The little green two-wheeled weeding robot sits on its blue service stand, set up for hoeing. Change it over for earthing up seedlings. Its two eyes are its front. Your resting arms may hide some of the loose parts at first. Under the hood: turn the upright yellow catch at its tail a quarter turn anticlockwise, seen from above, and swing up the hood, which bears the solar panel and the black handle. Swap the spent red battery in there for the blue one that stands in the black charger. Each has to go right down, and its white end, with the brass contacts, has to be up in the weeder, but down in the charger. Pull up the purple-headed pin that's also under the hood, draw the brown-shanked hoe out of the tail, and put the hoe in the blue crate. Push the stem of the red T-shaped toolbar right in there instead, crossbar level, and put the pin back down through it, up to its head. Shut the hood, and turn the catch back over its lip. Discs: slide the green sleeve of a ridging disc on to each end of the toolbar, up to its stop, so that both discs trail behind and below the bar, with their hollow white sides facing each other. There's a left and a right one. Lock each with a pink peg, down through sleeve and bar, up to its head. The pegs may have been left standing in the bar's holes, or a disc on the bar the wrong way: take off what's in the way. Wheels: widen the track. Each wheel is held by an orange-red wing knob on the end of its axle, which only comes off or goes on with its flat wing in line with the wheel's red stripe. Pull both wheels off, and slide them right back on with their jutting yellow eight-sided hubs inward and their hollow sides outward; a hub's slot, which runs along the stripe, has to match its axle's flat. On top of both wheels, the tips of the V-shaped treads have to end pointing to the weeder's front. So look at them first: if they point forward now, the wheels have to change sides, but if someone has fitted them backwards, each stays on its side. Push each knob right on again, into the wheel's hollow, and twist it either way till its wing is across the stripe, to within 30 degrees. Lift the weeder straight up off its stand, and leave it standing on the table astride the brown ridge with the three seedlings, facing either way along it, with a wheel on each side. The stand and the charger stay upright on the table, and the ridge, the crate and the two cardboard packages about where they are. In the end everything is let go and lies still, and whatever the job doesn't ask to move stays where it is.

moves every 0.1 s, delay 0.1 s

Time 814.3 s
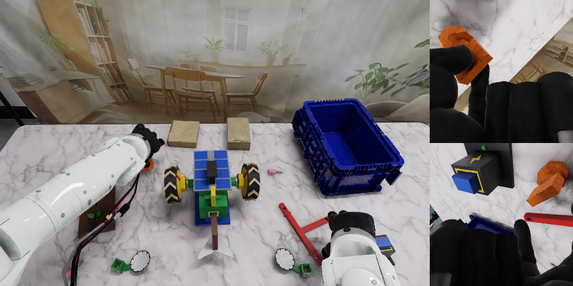C548 R577661314500600501442500419057e595610209 L447666383485599499499501600010e416597275

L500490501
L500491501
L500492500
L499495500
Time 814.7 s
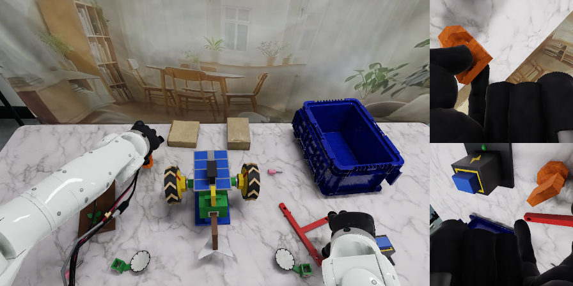C548 R577661314500600501442500419057e595610209 L447663384485599499499500600010e415596275

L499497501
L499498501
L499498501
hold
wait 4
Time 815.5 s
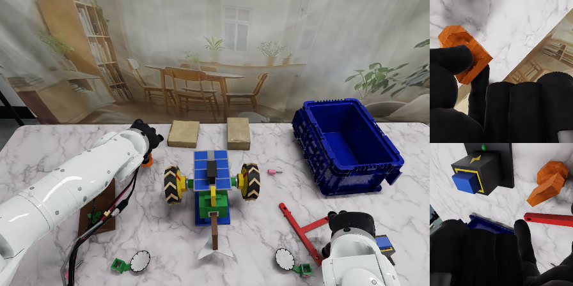C548 R577661314500600501442500419057e594610209 L446662384485599499499500600010e413596274

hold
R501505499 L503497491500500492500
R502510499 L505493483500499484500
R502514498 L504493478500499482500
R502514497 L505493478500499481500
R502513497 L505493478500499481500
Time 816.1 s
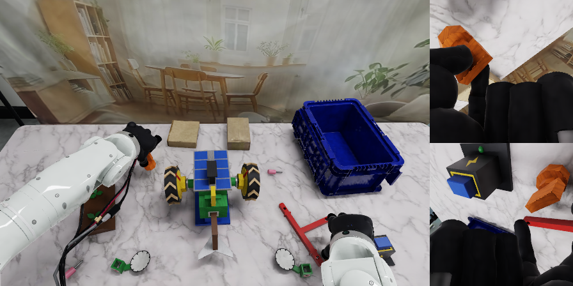C548 R578665313500600501442501418057e594610209 L449658376510599499497501600010e407598267

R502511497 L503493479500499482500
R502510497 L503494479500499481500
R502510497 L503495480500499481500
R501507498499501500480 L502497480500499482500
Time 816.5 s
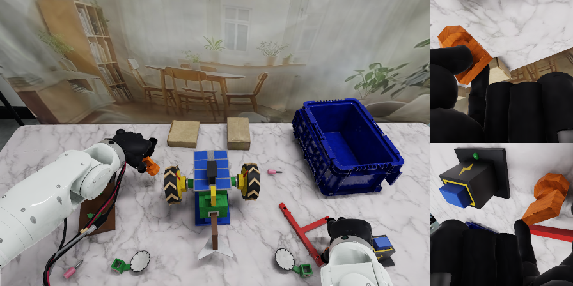C548 R579669313500600501442501418057e593610208 L451655369537593500496502600010e400600258

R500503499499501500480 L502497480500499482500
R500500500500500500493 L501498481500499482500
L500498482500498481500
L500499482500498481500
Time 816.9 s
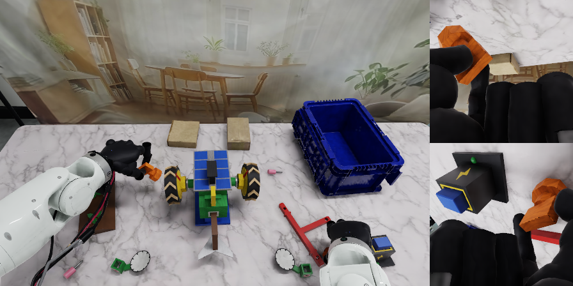C548 R579670313500600500442500419040e593611208 L452653362562579501495502600010e397602249

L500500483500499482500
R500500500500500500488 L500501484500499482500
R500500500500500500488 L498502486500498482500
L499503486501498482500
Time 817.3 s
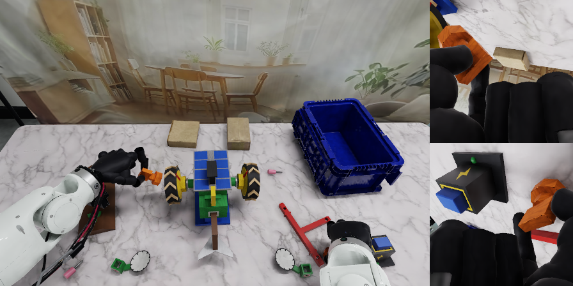C548 R579670312500600500442500419036e593611208 L453651356581559503494502600010e397604243

L501503487501498481500
L501505489501498481500
R500500500500500500506 L501505491502498482500
R500493500 L501505492502499484500
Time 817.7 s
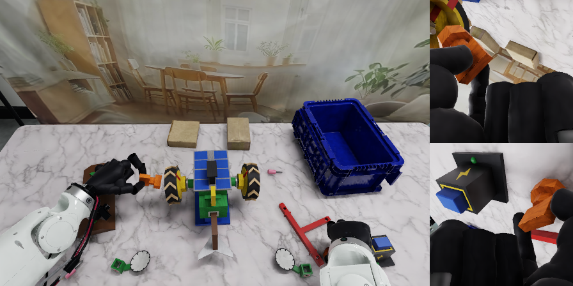C548 R579670312500600500442500419035e593611208 L454651351593535506493500600010e400608240

R500487500 L502505493501499487500
R500486501 L501504495501498489500
R501492501 L501503497500499494500
R501493500 L503503499500500497500
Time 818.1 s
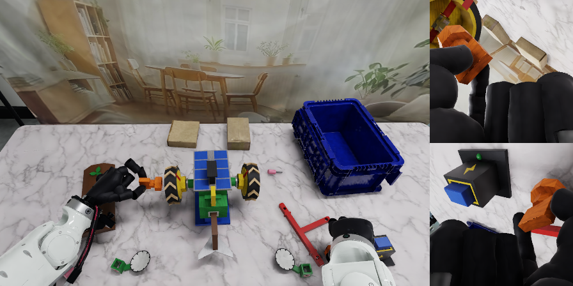C548 R578665313500600500442500419035e594610208 L454652349598521508492500600010e404611239

R501493499 L505501499500500498500
R501492500 L506501499500499497500
R501492500 L506501499
R500492500 L507502498500500497500
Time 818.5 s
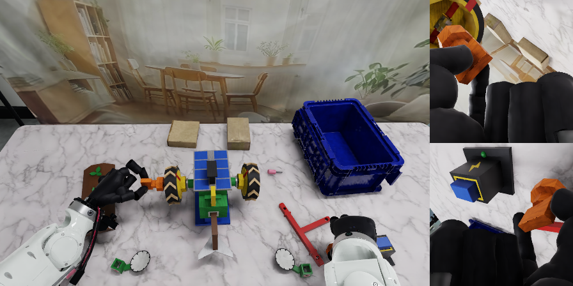C548 R579663312500600500442500419035e595609208 L456652349598518508492499600009e405612239

R500493500 L505501498
R501496501 L503502499
R501498501 L502501500
L502501499
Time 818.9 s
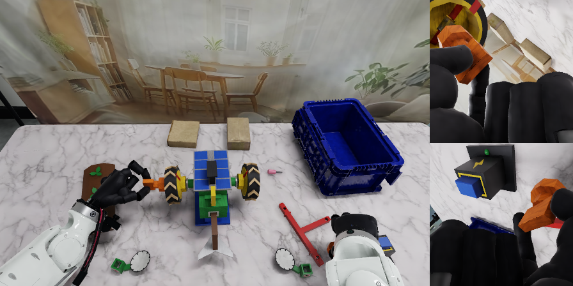C548 R578661312500600500442500419035e595610210 L457652349598516508492500600009e406612239

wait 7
R493494509496503506500 L501500500
R485488519492505512500 L502500500
R483482528492506514500 L503500500
R483482528491506514500 L504501501500499499500
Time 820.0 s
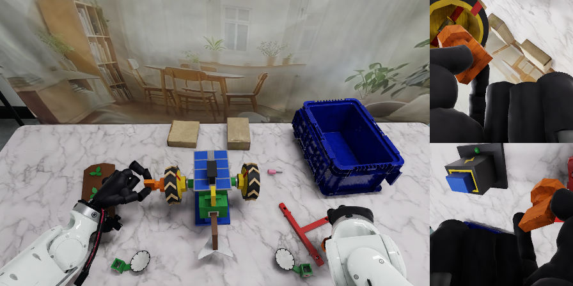C548 R574658317486598489438483423035e592613218 L458652349598516508492500600009e407613239

R483483527491507514500 L504501501
R483483527492507514500 L504501500
R484485526491507513500 L502501500
R485487525491508513500 L503500500499500500500
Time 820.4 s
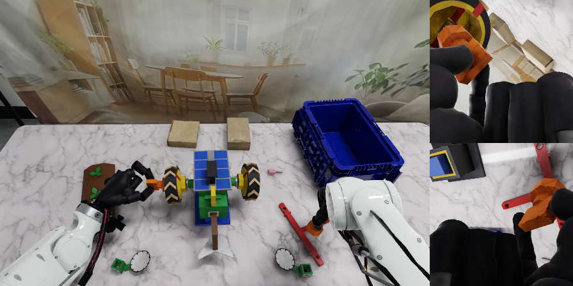C548 R567652327466591478437460433035e586617236 L459652349598515509491500600009e407613239

R485489524491508513500 L503500500
R485490522491509513500 L503500500
R485491521491510513500 L503501500
R485493520491510513500e523473537 L503501500
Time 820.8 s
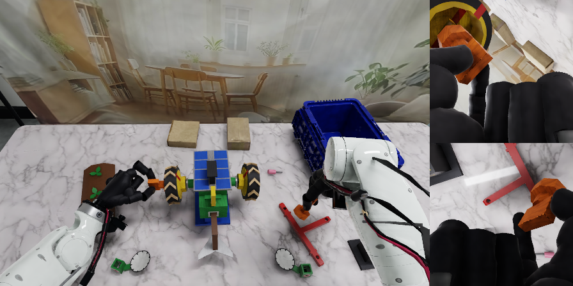C548 R560648335446579471439440448035e583614252 L461652349598515509491500600009e408613239

R487494519490511512500e535466534 L503500500
R496497517490510508500 L503500500
R490499516490510510500 L504500500
R489500515491510511500e501484522 L504500500
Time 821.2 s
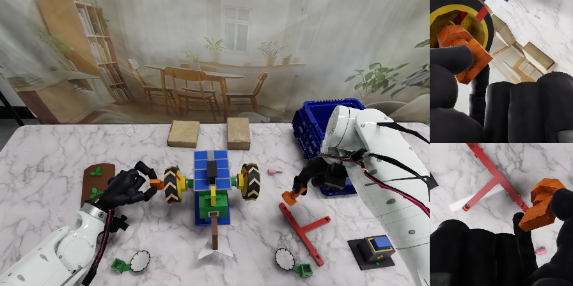C548 R554646342429564471445423467035e588605264 L462653349598515509491501600009e408614239

R491501514491510512500 L504499500
R493503513492510512500 L504499500
R491504511492510514500 L504500500
R491505510493510515500e497494509 L504500500
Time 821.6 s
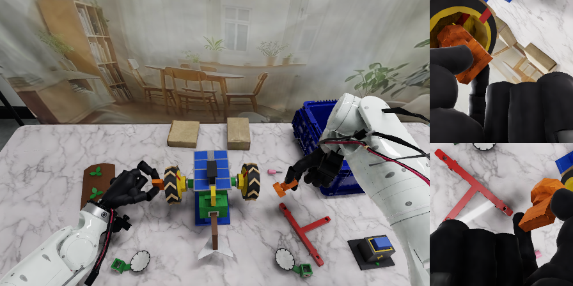C548 R550646347415546475456411483035e586602270 L463652349598515509491501600009e409614239

R493508510494510515500e499494507 L504500501
R497511508494509514500 L503500501
R495512506494508516500 L503500500
R494511507495508516500 L503500500
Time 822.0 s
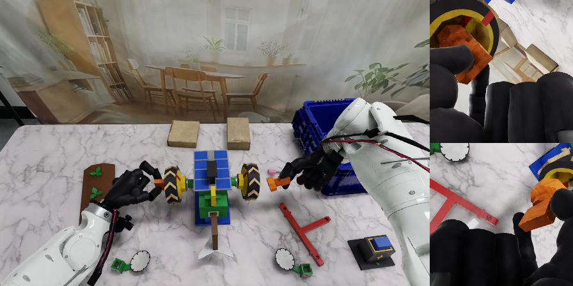C548 R547649350404524483477403495035e583601273 L465653349598515509491501600009e409614239

R494511507495509515500 L503500500
R493509506496508514500e497497505 L503500501
R495507503497505509500e501496503 L503499501
R498506500498502503500 L502499500
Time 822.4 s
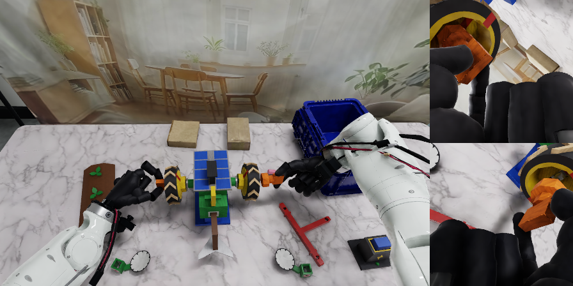C548 R545652353400505492495400502035e580600275 L466653349598515509491501600009e410614239

R495503500499501502500 L501499500
R492502501499501502500 L501500500
R491503500499502503500 L502500500
R492502501499502503500
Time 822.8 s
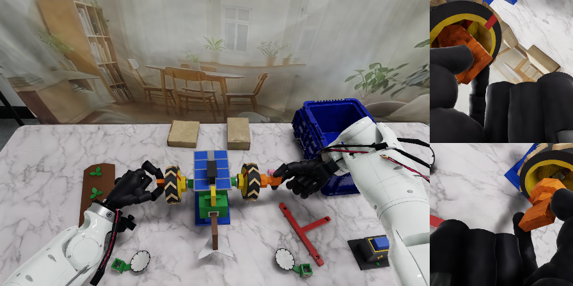C548 R542653353400502494498400503035e580600275 L466652349598515509491501600009e410614239

R495503499
R498502499
R499501500e504498500
hold
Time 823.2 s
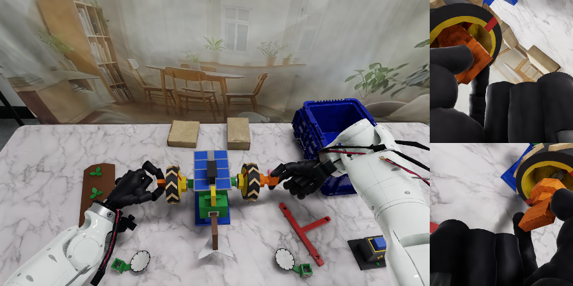C548 R541653353400499495501400503035e579601275 L466652349598515509491501600009e410615239

R501503499
hold
hold
hold
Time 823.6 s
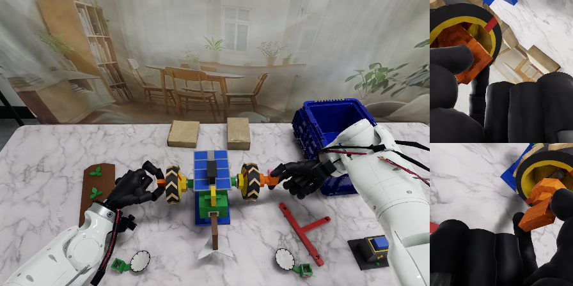C548 R541653353400501495499400504035e580600275 L466652349598515509491501600009e410615239

hold
hold
hold
hold
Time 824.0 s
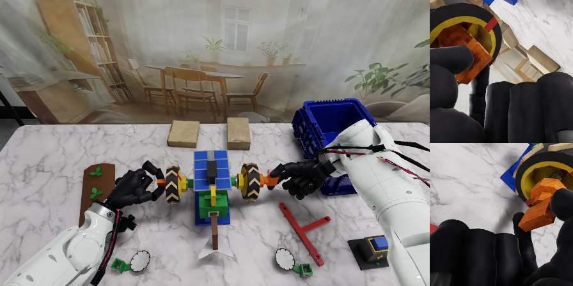C548 R541654353400500494499400504035e580600275 L466652349598515509491501600009e409614239

R499500500 L500500500492500500500
R497499499 L500500501485500499500
R496499499 L500499499483501499500
R496500499 L500499499482501499500
R495500499 L500499499482501500500
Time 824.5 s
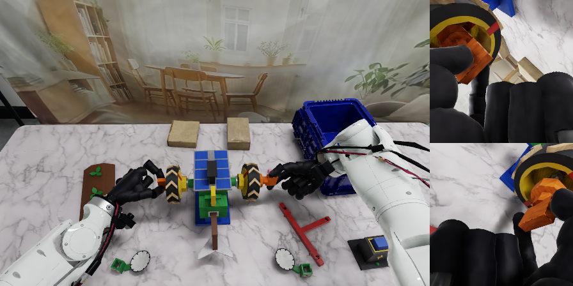C548 R540653353400501495499400504035e580601275 L466653350599515506491525596009e406613238

R494500499 L500499499482500500500
R494500499 L500498500482500499500
R494500499e504498500 L500498500482501499500
R494500499e504498500 L500498500483501499500
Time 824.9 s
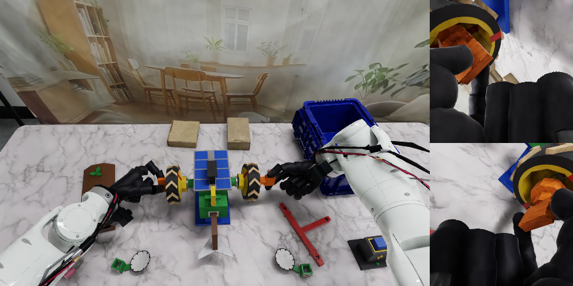C548 R538653353400499495501400504035e580601274 L466653350599515502491550586009e404610240

R498502499 L500498500483500499500
R496499500 L500499500482500499500
R495499500 L500499500482501499500
R494499500 L500498501482501499500
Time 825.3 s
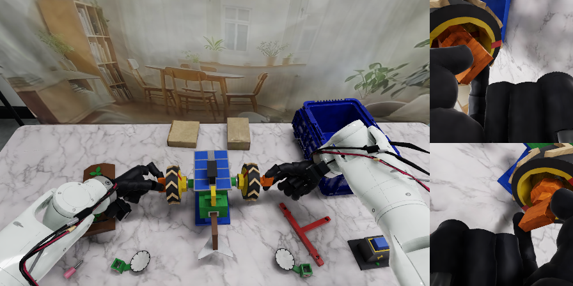C548 R537653352400501495499400504035e580601274 L466653350599513498492571570009e403609244

R493500499 L499499501482500499500
R493500499 L499499501482500499500
R493500499 L500499502482500498500
R494500499 L500499502482500498500
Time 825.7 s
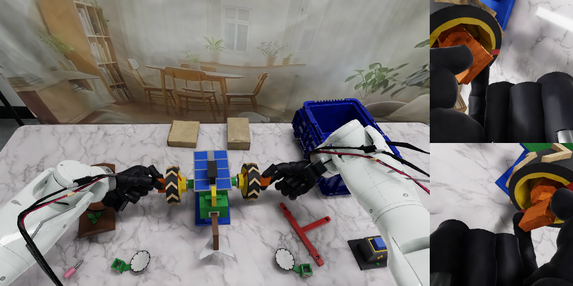C548 R535653352400500495499400504035e580601274 L466653350599510495494587548009e403606251

R494500499 L500499502482500499500
R494501499 L500499502482500499500
R494501500e502498501 L500499502482500499500
R495500500e502497501 L500499502482500499500
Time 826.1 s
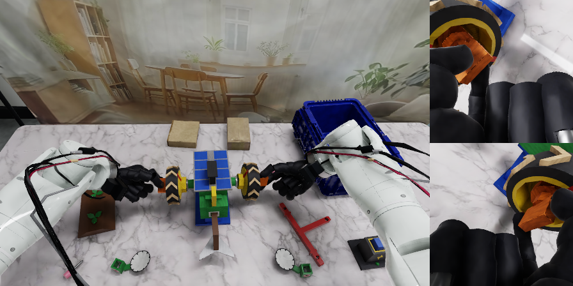C548 R533653352400499495500400504035e580602274 L466653350599507492495597524009e406603260

R497501499 L500499502482500499500
R498500499 L500499503489499499500
L500499503497499499500
hold
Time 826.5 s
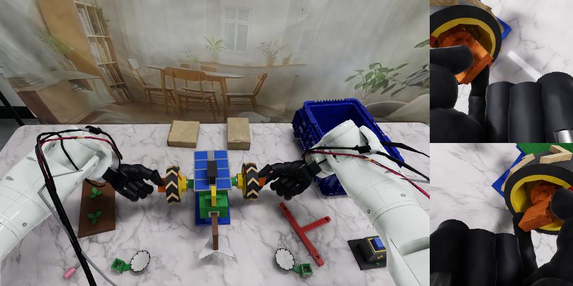C548 R532653352400500495500400504035e580602273 L466654350600505492496600508009e408599267

hold
hold
R499501500507500500500
R500501500515500501500
R500502499518500501500
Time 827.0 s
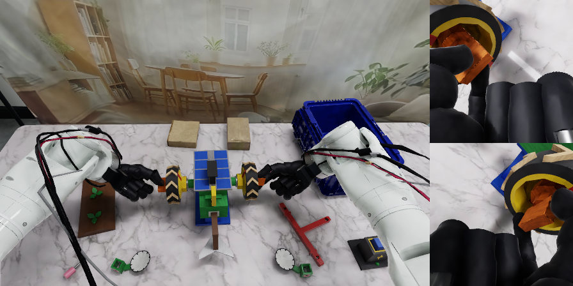C548 R532653352400501495500400493035e581604270 L466653350600504492496600508009e408599267

R500502499518500501500
R500501499519500502500
R500501499518500502500
R500502498518500501500
